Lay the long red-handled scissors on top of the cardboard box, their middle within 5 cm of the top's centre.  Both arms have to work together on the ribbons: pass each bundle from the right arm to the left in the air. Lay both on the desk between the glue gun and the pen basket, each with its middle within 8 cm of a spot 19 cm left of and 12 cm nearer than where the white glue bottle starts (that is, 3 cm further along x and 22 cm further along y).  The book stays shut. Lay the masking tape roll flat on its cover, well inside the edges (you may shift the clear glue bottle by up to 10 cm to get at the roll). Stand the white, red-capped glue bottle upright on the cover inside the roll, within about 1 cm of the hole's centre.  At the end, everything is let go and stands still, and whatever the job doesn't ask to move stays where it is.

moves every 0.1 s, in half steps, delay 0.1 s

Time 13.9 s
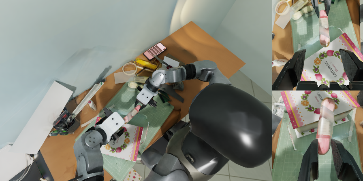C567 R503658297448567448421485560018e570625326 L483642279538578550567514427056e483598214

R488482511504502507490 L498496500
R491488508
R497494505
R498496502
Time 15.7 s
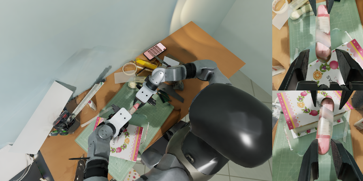C567 R502656298445566449422482560018e570624326 L487653286535578552570515430024e480596222

L500502498500500500476
L500502498500500500482
L500502498500500500482
L500502500500500500482
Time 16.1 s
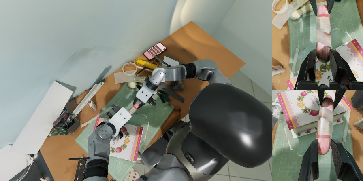C567 R502656298445566449422482560018e570624326 L487653287535577552570515430019e480596222

R500500500498500500537
R500500500498500500537
R500500500500500500529
R500502502500502498510
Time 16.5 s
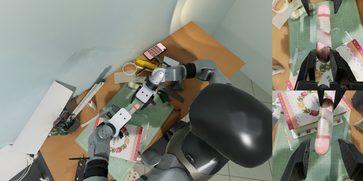C567 R502656298445566449422482560052e570624326 L487654286535578552570515430019e480596222

hold
hold
hold
hold
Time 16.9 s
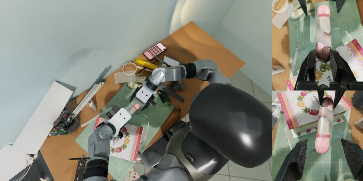C567 R502656298445567450422482561053e571624326 L487654286535578552570515430019e480596221

R506490507 L482498481500496500490
R513482512 L465498460500494500490
R522468520 L454502436499472496490
R529460521498500500500 L456506425496452493490
R529466531496514499500 L463508418496438489490
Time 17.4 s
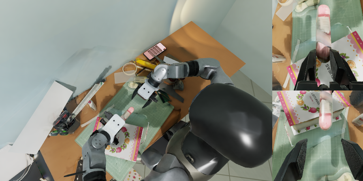C567 R505652302444567451424482562053e574622327 L479653277527576559582514444019e485599212

R528476535495524497500 L472508420495436487490
R519496535493534493500 L470508422496436489490
R513510532492538491500 L470508424495436487490
R508518529492540491500 L467506427495434487490
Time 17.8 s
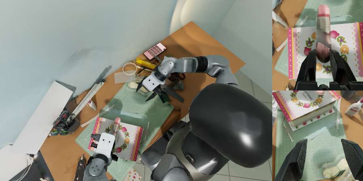C567 R508650309438568460436485575053e579620327 L473654262506576565598507482019e496603198

R508522531494542491500 L465506427497434486490
R508522531494542491500 L454514432498432488490
R510522531494542491500 L446520433498432490490
R510522531494540491500 L430530439498430492490
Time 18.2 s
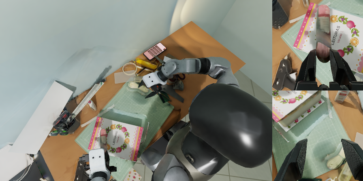C567 R509654314433570475456490589053e581622326 L465656250484576563597502522019e503606193

R510524531494540491500 L421536441498428492490
R508524531494540491500 L410546447498428492490
R510524531494542491500 L402554450498428492490
R510524531494542491500 L398564472496440493490
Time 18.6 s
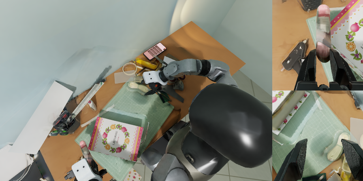C567 R510657319432572490479494598053e581627325 L449662241460576552579500561019e500611195

R513526532494542489500 L400572488496450493490
R511534534494542491500 L409578514494468493490
R511542534494542491500 L422582528494482493490
R509554535494542493500 L447582521490492492490
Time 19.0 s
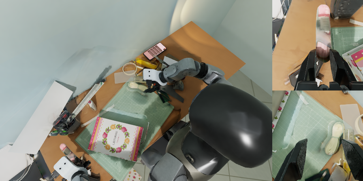C567 R511663325434575505504497600053e579632322 L431671247451574545564496577019e490619204

R507560535496540493500e500526482 L467580507486496493490
R504562532497536495500e503522483 L486574493485500495490
R501560524498530498500 L493564493487502498490
R498554513498522498500 L493554493490502502490
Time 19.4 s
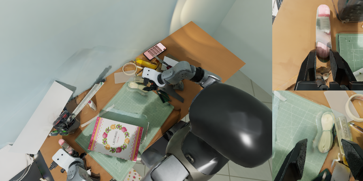C567 R512672330439577517526500596053e579637319 L427683250453578541562496578019e484627213

R499544515502516500500 L491548498495502503490
R500528508502508498500 L493528495495502503490
R502516502 L494510493495502503490
R501508496 L502504491494504499490
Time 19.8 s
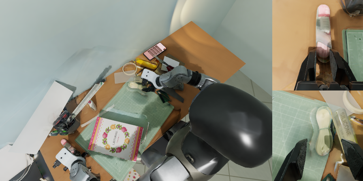C567 R512677332441578522534499594053e579640317 L425689251451577541562498578019e484631217

R499504494 L503502493
R499504494 L503502493
R499504494 L503502495
L501502496
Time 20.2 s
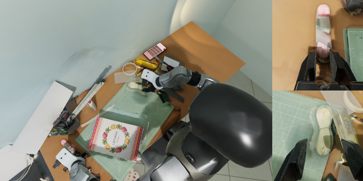C567 R512678332441578522534499594053e579640316 L425689250452577541563498578019e484631217

L501502496
hold
hold
R501522504 L502502498500498500524
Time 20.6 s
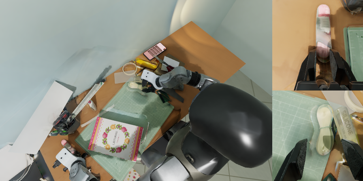C567 R512678332441578522533499594053e579640316 L425689250452578541563499577019e484631216

R504546509500502502500 L502500498500498500524
R506566511 L500500500500500500519
R506574509 L496498503
R501548504 L496498501
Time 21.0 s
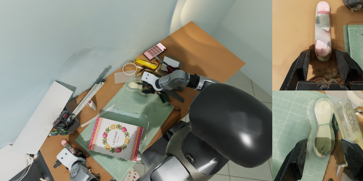C567 R512687333440577522534499594053e580641315 L426689250453579540563499577041e484631216

R503524504 L498498502
R504508501502500498460 L504476499
R504506499500500498460 L509456494
R504504501500502498460 L526424497504506501500
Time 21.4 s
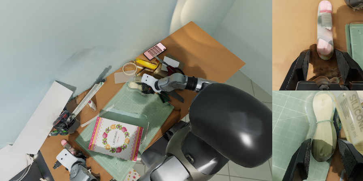C567 R512689333441577523534498594033e579642314 L427688247453580538563501577042e485628213

R504504501500502498468 L534400507509512502500
R504504499500502498468 L555394520509528502500
R504504499498500498468 L568394535513542502500
R504478499 L577394548515552503500
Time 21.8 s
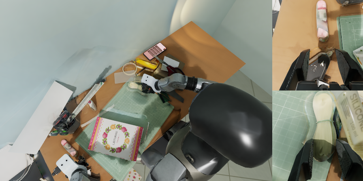C567 R512690333441577523534498594033e579642314 L437675242460582540572502569042e489616204

R504454499 L576390554517556505500
R498416490500492500490 L573392559516560509518
R486388482501486504490 L571400551511562514518
R481388459501464504490 L569416549507564515511
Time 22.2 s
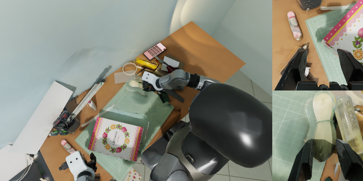C567 R512679333441578522532497595033e579639317 L451660249477579557591497541058e494607198

R479402437498446502490 L569430547505566513500
R479420425498434500490 L563444549505566513500
R477432415498430498490 L559454549505564513500
R481448414500430500490 L557460552505564513500
